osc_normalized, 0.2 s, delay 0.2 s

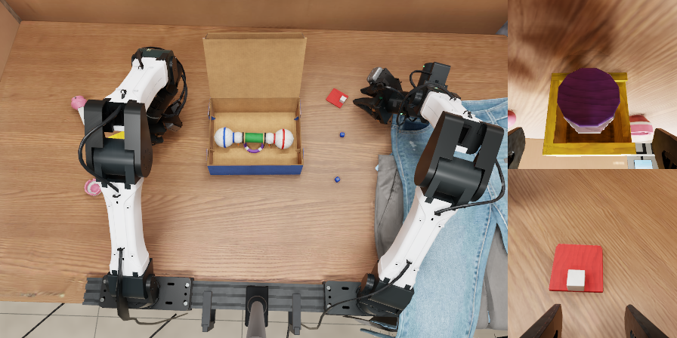R 507 -263 45, 46 68 -57, 84 -54 4, 37. L 373 322 53, -31 56 -77, -88 -47 1, 76. Camera -8 6 910, 33 1 -94, 3 -100 0

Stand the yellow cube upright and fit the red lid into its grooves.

[0.016, 0.033, -0.033, 0.006, 0.009, 0.003, 0.21, -0.014, 0.026, -0.039, 0.008, -0.003, -0.003, -0.67]
